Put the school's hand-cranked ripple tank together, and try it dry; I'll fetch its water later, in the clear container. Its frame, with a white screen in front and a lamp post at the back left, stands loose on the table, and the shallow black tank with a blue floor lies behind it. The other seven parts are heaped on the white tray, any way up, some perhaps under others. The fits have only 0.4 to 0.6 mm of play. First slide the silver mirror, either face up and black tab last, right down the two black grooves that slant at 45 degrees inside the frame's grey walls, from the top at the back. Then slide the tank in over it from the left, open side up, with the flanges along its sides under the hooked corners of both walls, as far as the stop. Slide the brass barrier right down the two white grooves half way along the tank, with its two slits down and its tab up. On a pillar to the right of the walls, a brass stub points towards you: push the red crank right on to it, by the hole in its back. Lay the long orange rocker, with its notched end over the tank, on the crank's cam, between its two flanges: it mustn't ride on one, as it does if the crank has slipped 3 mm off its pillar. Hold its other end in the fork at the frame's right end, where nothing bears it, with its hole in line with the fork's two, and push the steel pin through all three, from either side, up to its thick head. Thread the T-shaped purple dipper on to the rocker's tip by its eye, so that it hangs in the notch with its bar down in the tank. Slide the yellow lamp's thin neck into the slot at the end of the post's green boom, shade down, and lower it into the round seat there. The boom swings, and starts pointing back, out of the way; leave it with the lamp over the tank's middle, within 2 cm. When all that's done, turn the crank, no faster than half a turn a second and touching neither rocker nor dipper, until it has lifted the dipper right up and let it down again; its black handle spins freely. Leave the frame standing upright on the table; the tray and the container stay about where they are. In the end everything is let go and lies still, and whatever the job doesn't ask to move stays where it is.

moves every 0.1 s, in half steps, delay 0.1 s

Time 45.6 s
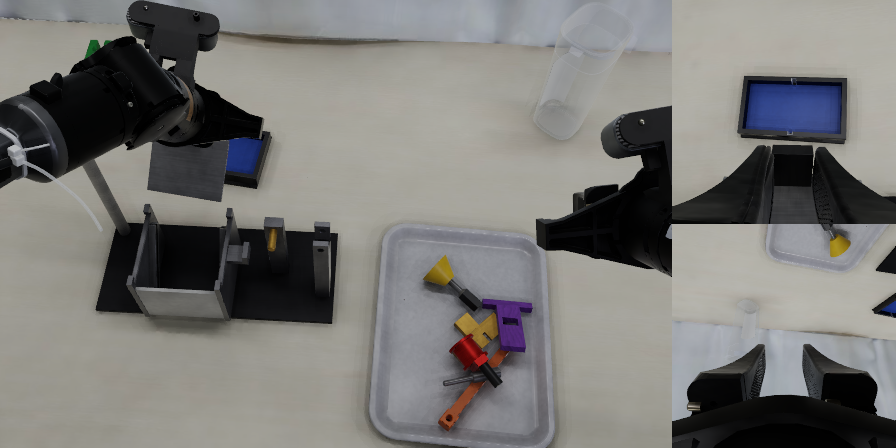C560 R556623329494575566401502489032 L462643368498583556598513485022

hold
L504504496
L505504492504500498490
L505506488
L503510488
L503514486
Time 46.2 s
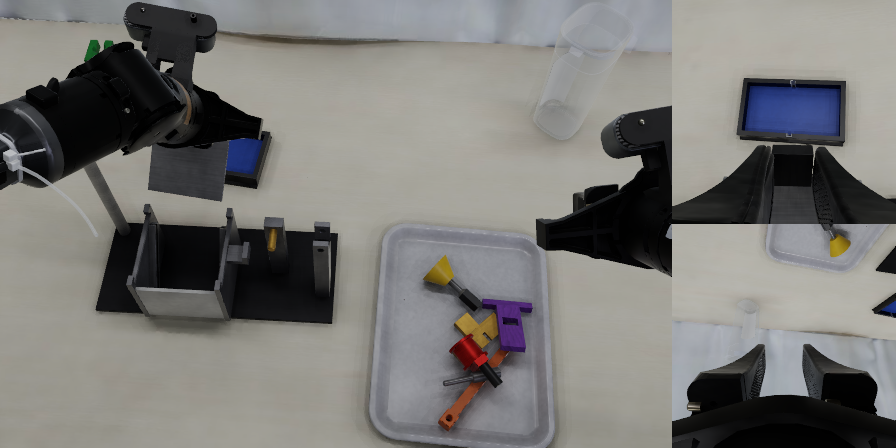C560 R556623329494575566401502489032 L462642368499582557598512485022

L503514486
L505514488
L507514487
L509514489
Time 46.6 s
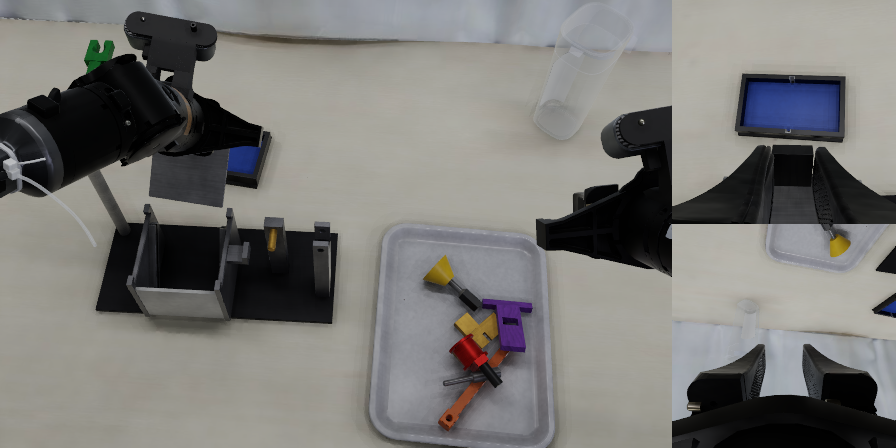C560 R556623329494575566401502489032 L462644366499582558598512485022

L509514487
L505514488
L503514486
L501516484
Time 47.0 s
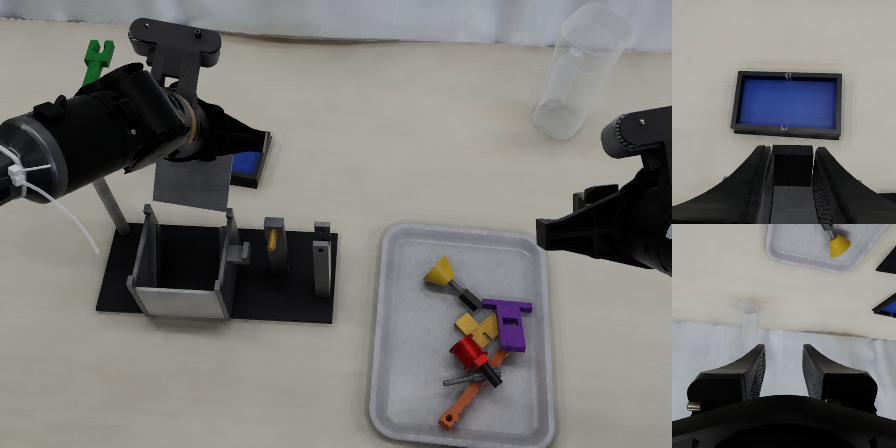C560 R556623329494575566401502489032 L463645365499582558598512485022

L501516482
L501512486
L501510490
L502508494
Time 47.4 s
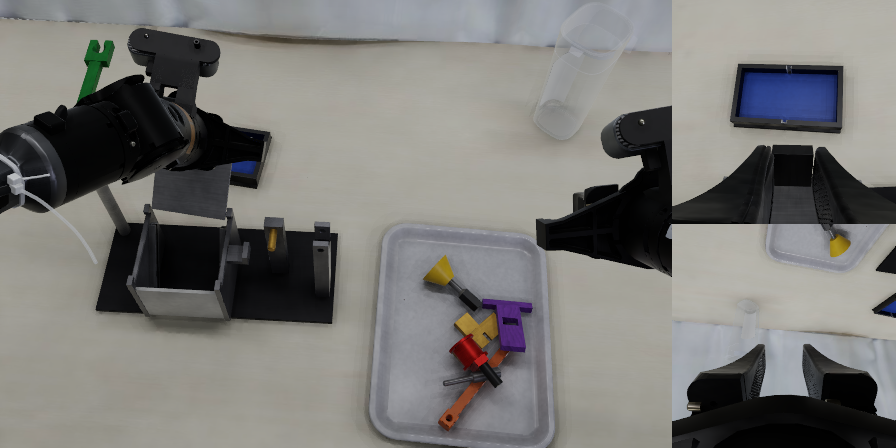C560 R556623329494575566401502489032 L463646364499582558598512485022

L504506494
L502506494
L502506494
L502506494
L502504496
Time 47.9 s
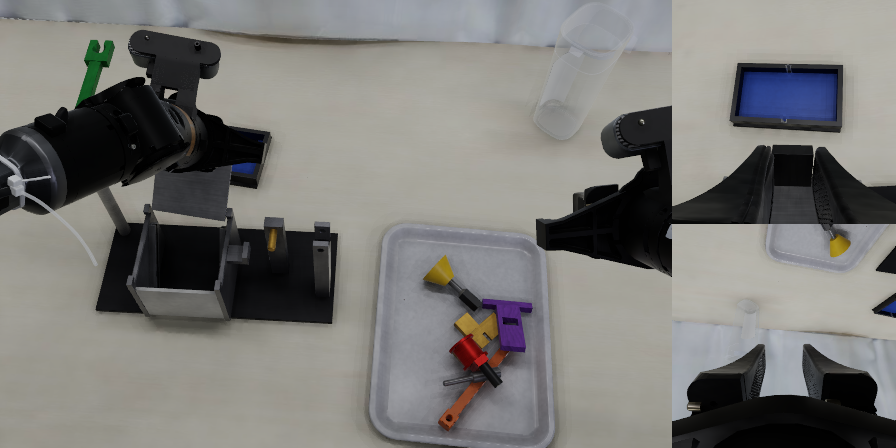C560 R556623329494575566401502489032 L463646364499582558598512485022

L502502498
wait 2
L500504496
L500506494
L500508494
L500506496498498500490
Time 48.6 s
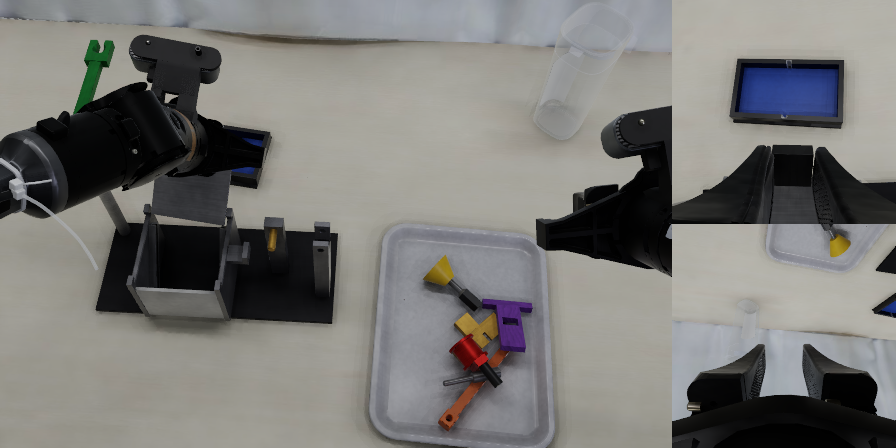C560 R556623329494575566401502489032 L463647363498582557598513485022

L500506496
L500506496
L502508496
L502510496
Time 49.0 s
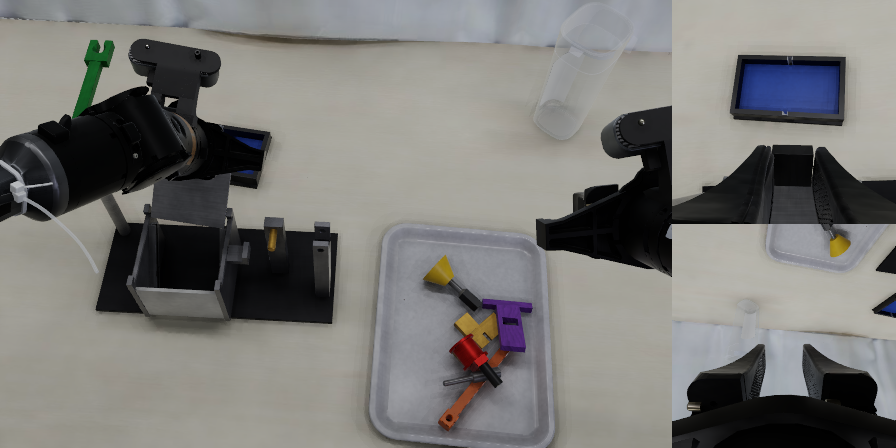C560 R556623329494575566401502489032 L462648362498582557598513486022

L500512498
L498514500
L498514500
L498516502
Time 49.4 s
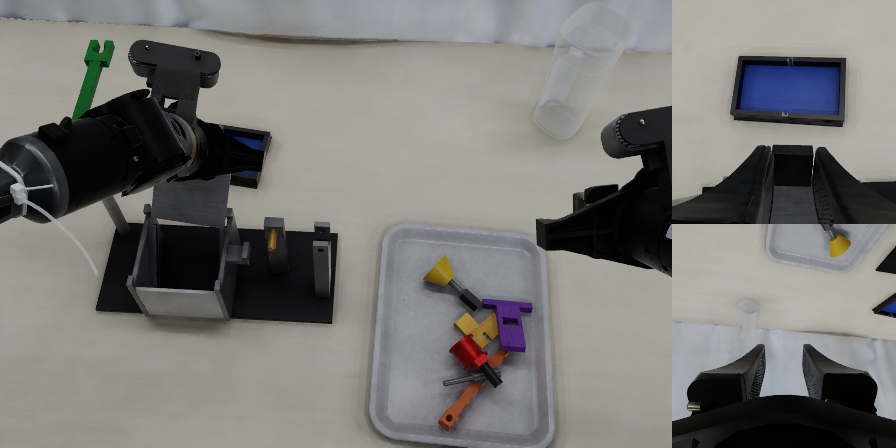C560 R556623329494575566401502489032 L462648362498582558598513486022

L498518502
L498518502
L498520502
L498520502
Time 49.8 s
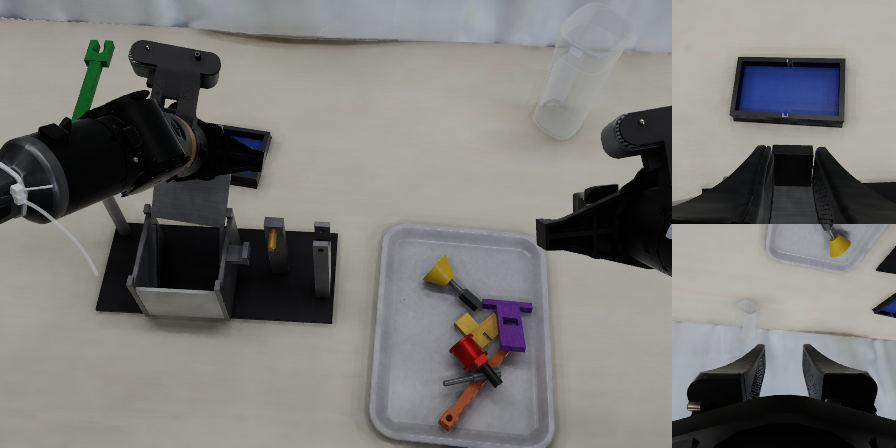C560 R556623329494575566401502489032 L462648362498581558598513486022

L496520500496496498490
L496518498496494494490
L494518496495492492490
L494518494495492492490
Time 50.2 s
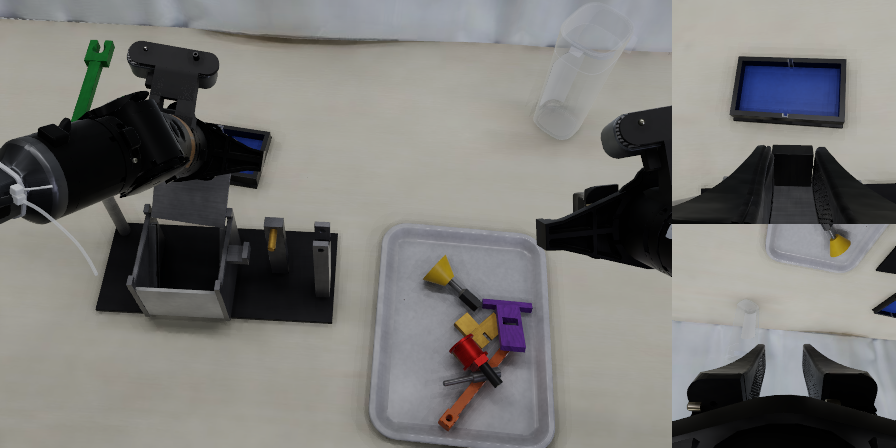C560 R556623329494575566401502489032 L462648362498581558598512487022

L491518493497490488490
L489516493497488484490
L492512495497490484490
L492510497497494486490
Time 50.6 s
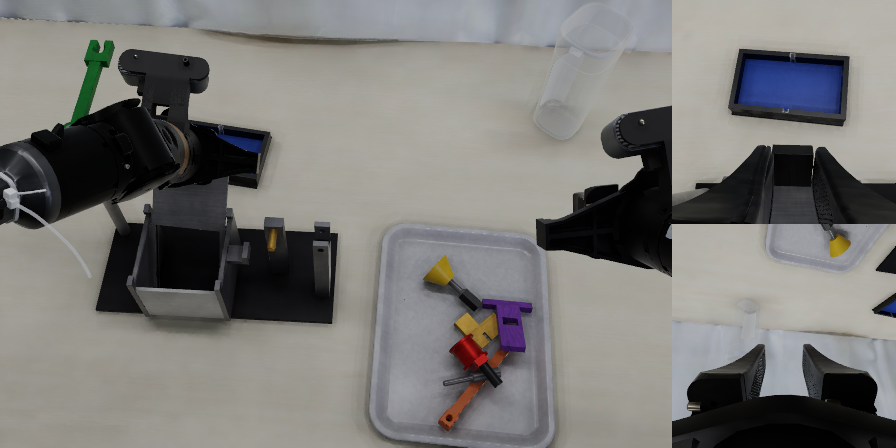C560 R556623329494575566401502489032 L461650362500582558599507490022

L494512496495496488490
L496514496495498490490
L498512494498498496490
L498506494500500500490
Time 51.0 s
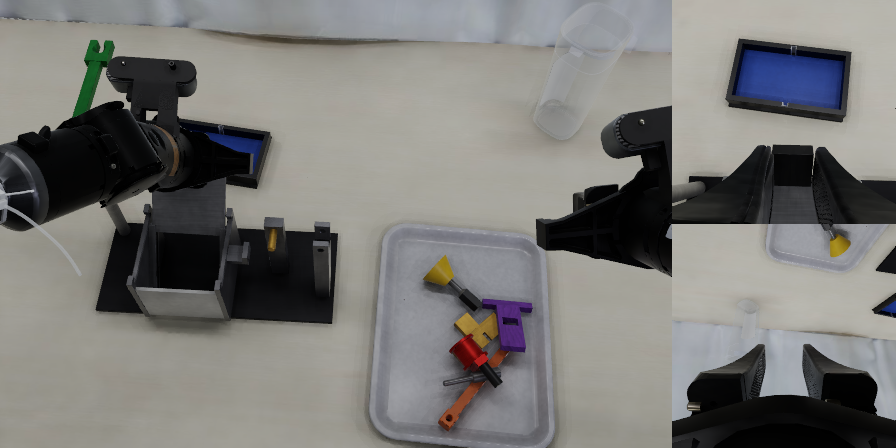C560 R556623329494575566401502489032 L460651361502583556600502492022

L500502496
hold
hold
hold
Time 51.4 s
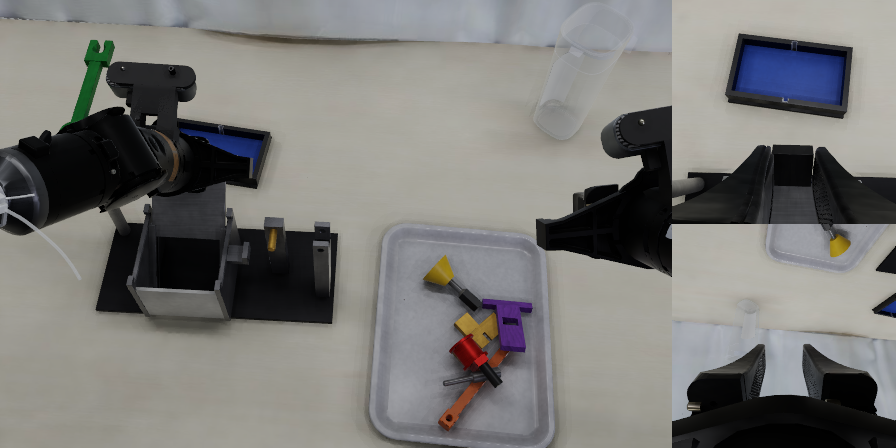C560 R556623329494575566401502489032 L460652360502583556600502492022

L500502498
L500506494
L499508492
L499510492
L499510492500500500504
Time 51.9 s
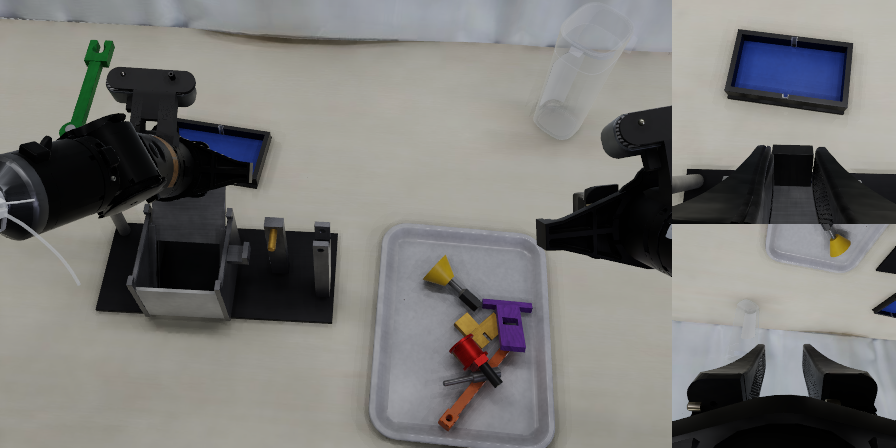C560 R556623329494575566401502489032 L460653359502583556600502492022

L499512490
L499514488
L499518486
L499520484
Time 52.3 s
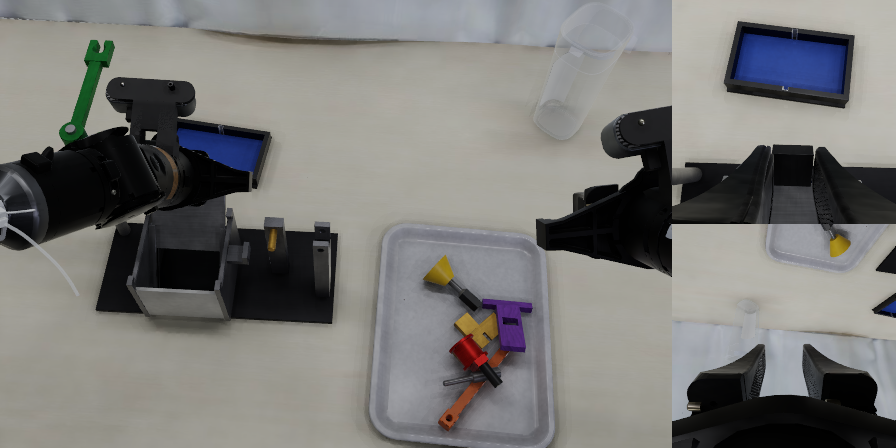C560 R556623329494575566401502489032 L460655357502583556600502493022

L499520484
L499516488
L500510494
L500506498
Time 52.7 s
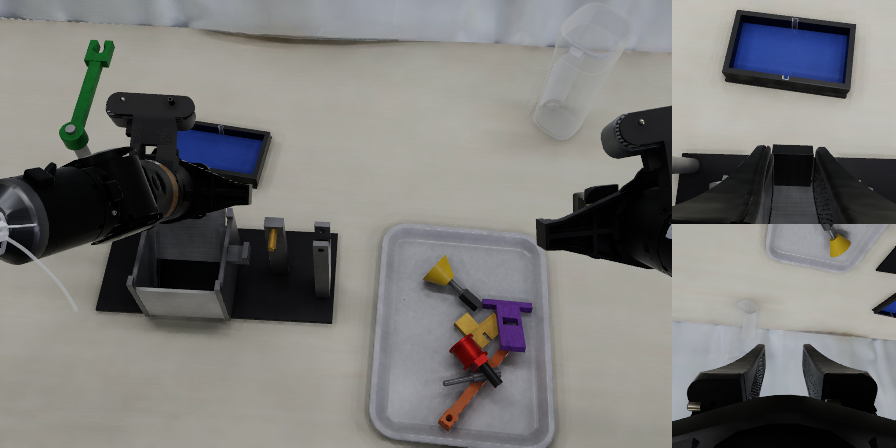C560 R556623329494575566401502489032 L459657355503582557600502493022

L498506498
L498504498
L498504500
L500504500
L500504500
L498504500
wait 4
L500506496
L499510492
L499514488
L499520482
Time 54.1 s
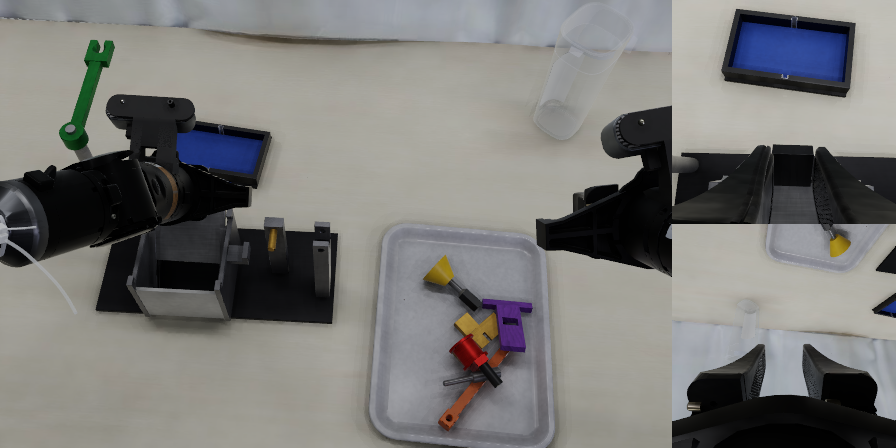C560 R556623329494575566401502489032 L459657355503582557600502492022

L496524480
L496526476
L496528474
L498530474
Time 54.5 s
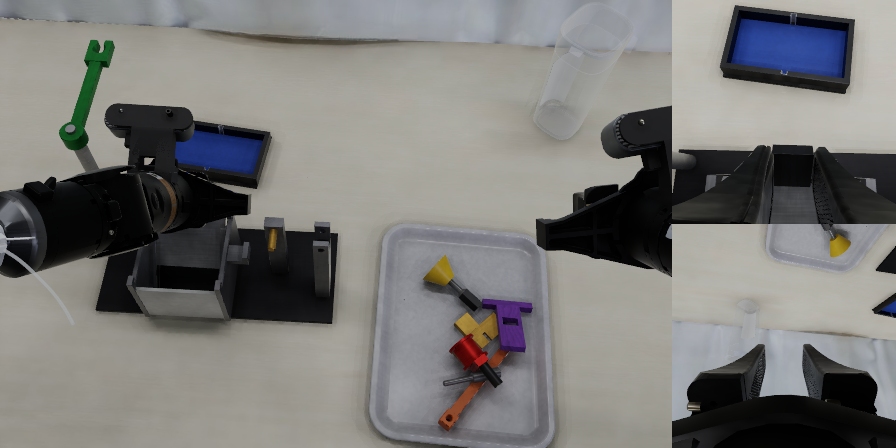C560 R556623329494575566401502489032 L459658354504581558600501492022

L496532474
L496530474
L496528476
L496528476
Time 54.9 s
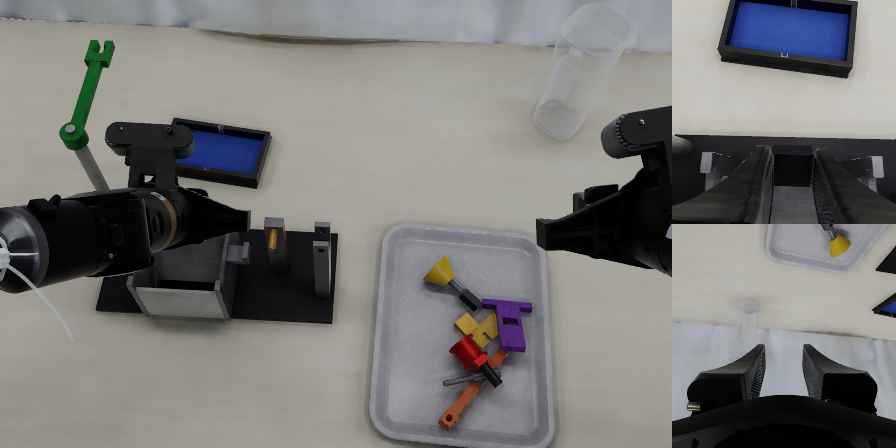C560 R556623329494575566401502489032 L459661350504582558600501492022

L498526478
L497524482
L497518488
L497512492
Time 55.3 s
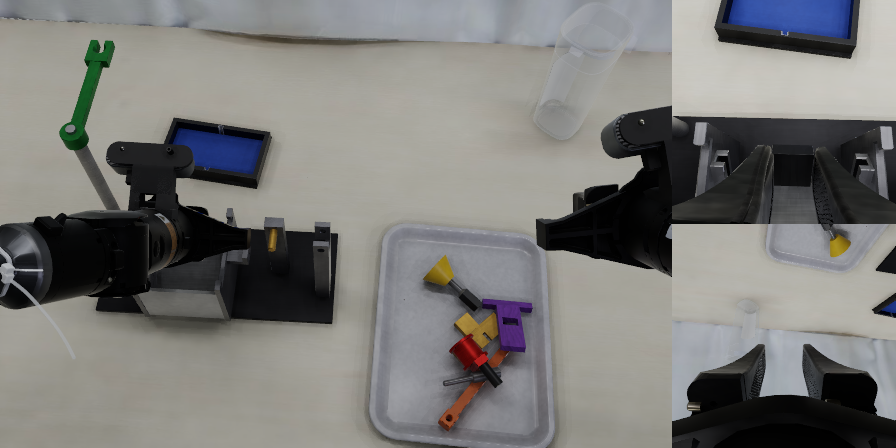C560 R556623329494575566401502489032 L459664348504582557600501492022

L498508496
L498508496
L498508498
L498508498
L498506498
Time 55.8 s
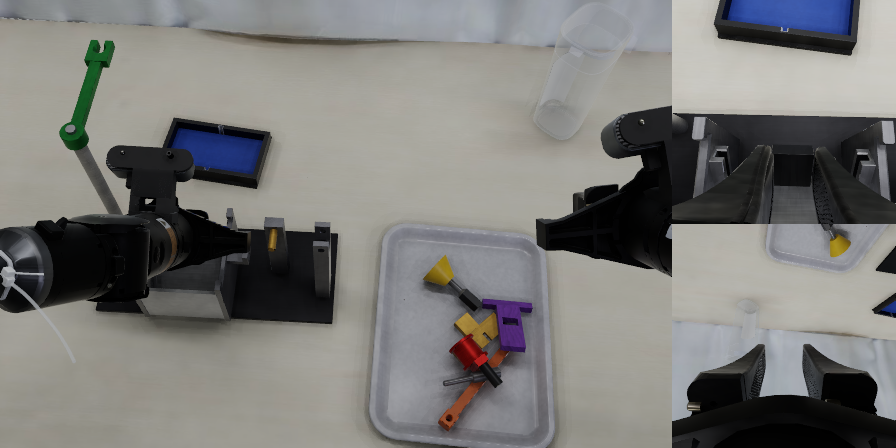C560 R556623329494575566401502489032 L459665347504582557600501492022

L498506498
L498506498
L498506498
L500506498
L500504498
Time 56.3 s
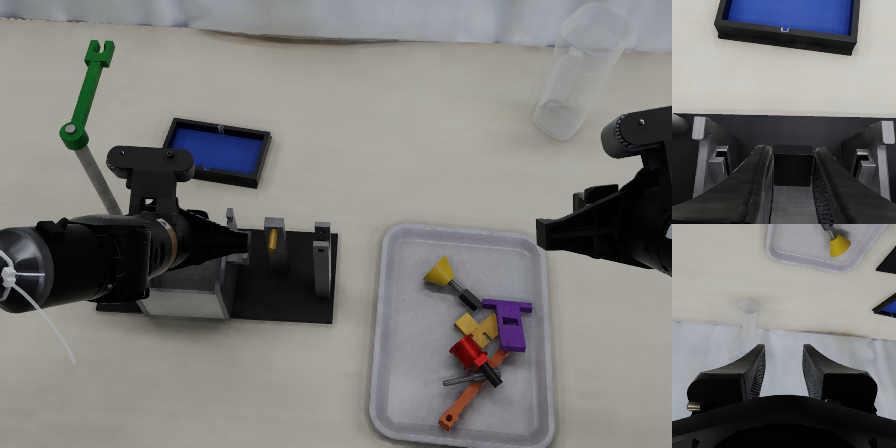C560 R556623329494575566401502489032 L459665347504582557600501492022

L500504498
L498506498
L500504498
L500504498
L500504498
L500504498
L500504498
L500504498498500500514
L500504498498500500510
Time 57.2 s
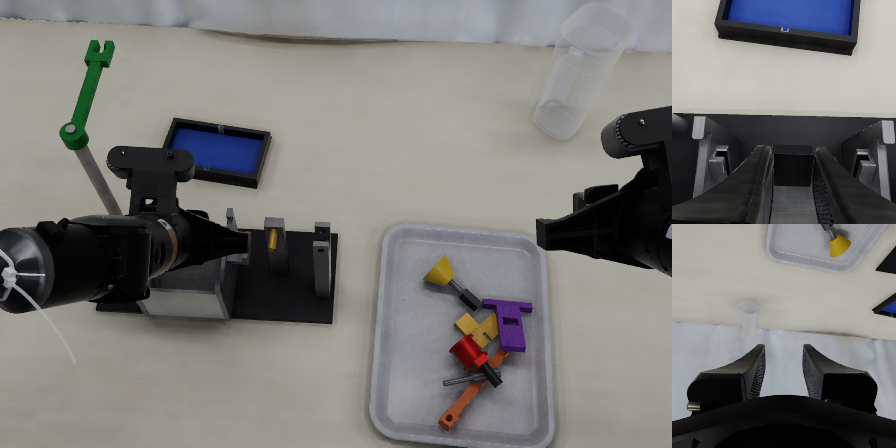C560 R556623329494575566401502489032 L459665347503582557600501492023

L500502500498500500506
L500488504
L500486506
L501486508
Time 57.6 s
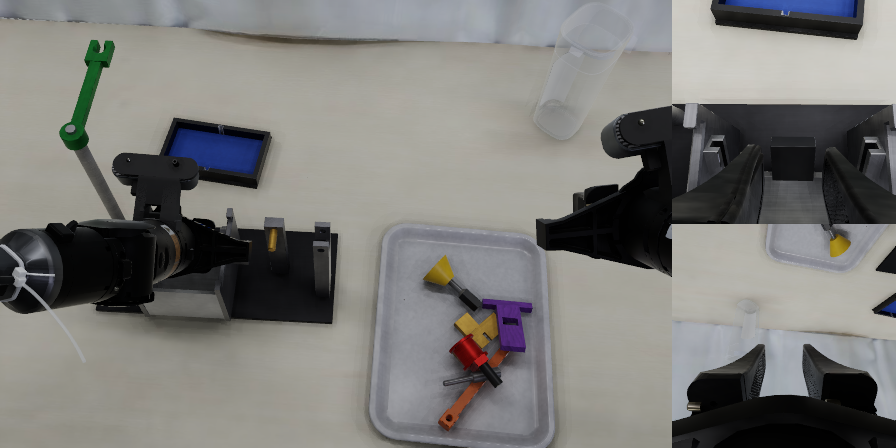C560 R556623329494575566401502489032 L459668346502584555600503491032

L501486508
L501488508
L502490506
L500494504
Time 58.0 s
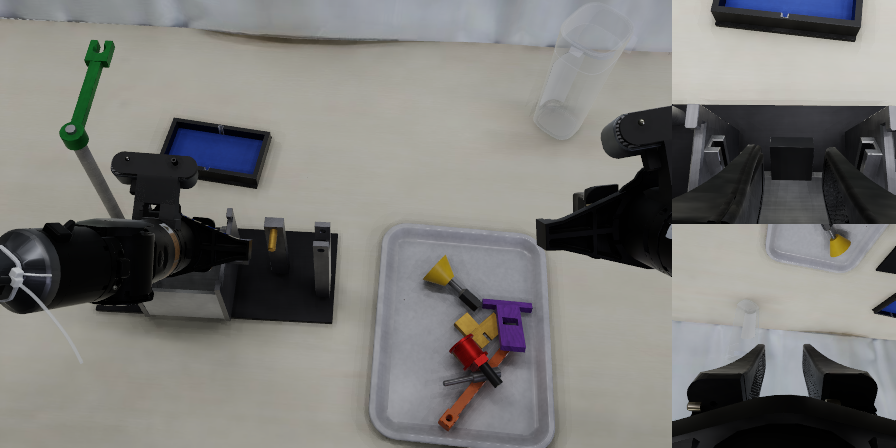C560 R556623329494575566401502489032 L459667346503583555600503491032

L500496504
hold
hold
hold
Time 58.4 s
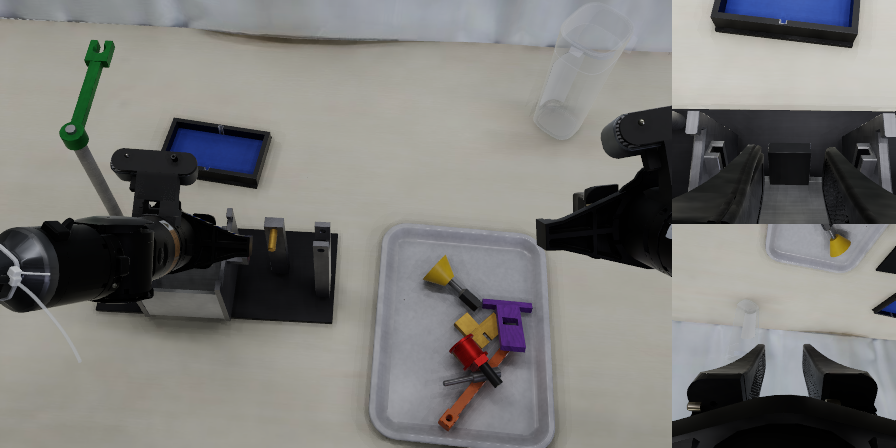C560 R556623329494575566401502489032 L459666346503583556600502492032

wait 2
L497490492
L497480484
L496466472
L493458462
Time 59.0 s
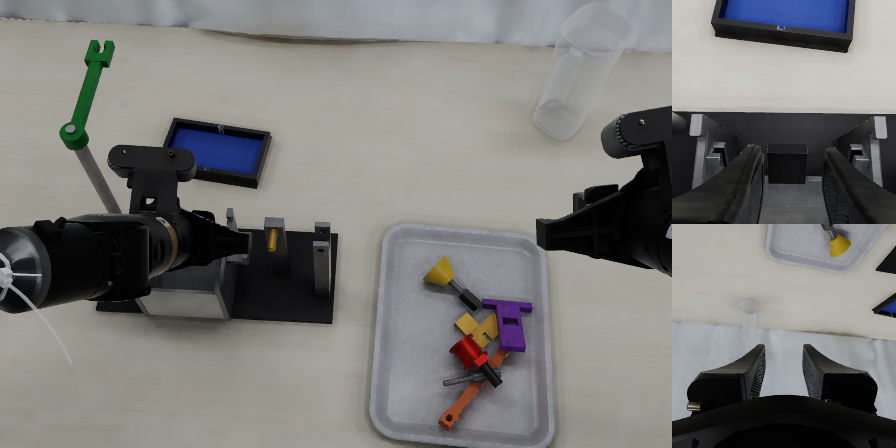C560 R556623329494575566401502489032 L460663346505582557600500491032

L503454486
L513454515498500504500
L536444551498504504495
L554436574496506502495
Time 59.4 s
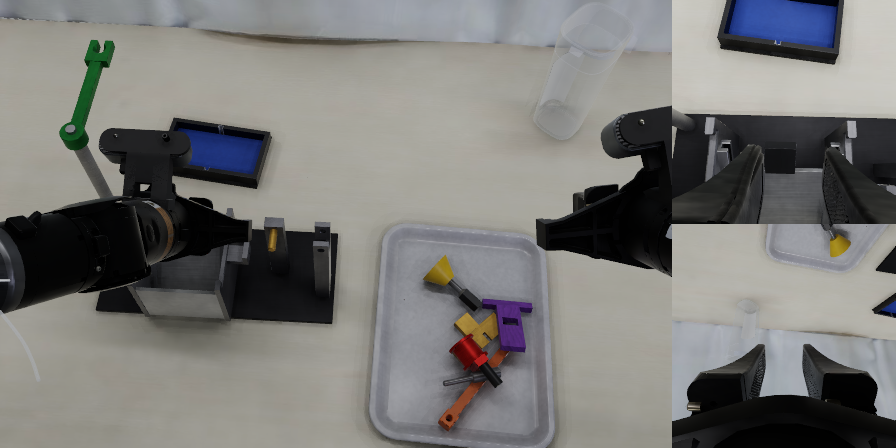C560 R556623329494575566401502489032 L462654346505582557600500492031

L551486590485508507494
L543540595475506512500
L531588592467508513500
L525608586465510511500
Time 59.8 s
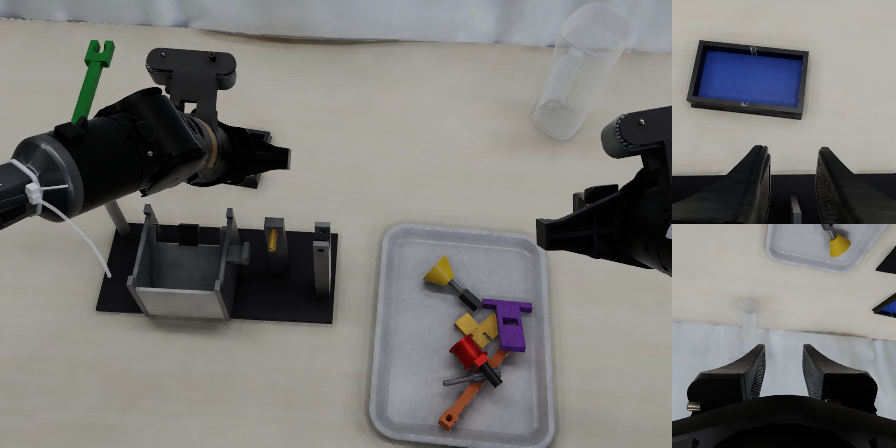C560 R556623329494575566401502489032 L471651362505585552599501488025

L517602569470510506500
L514592553474510504500
L511572533480508504495
L508556523484506503495
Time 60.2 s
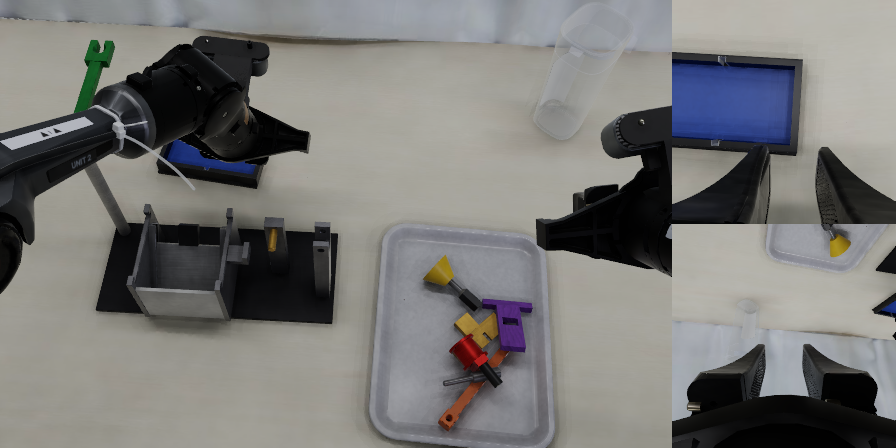C560 R556623329494575566401502489032 L474666375505592539599501483024

L503536508490504503500
L500522500494502500500
L498514496
L498512496
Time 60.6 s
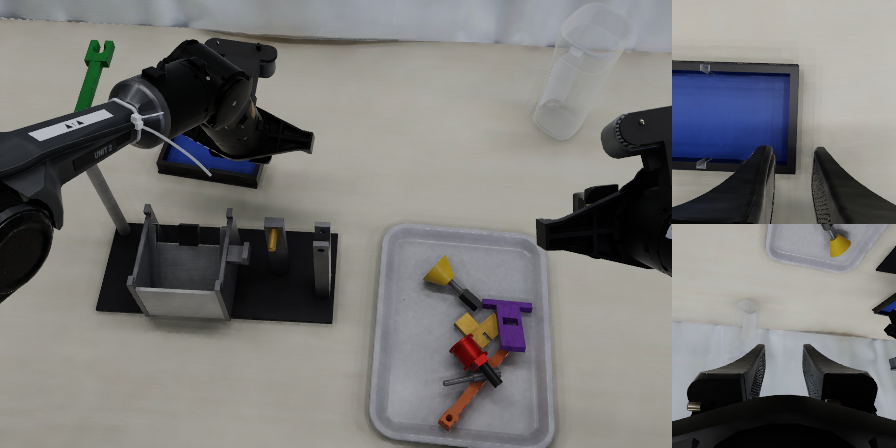C560 R556623329494575566401502489032 L475670377506594535598501481020

L498512496
L498510496
L500510496
L500508496
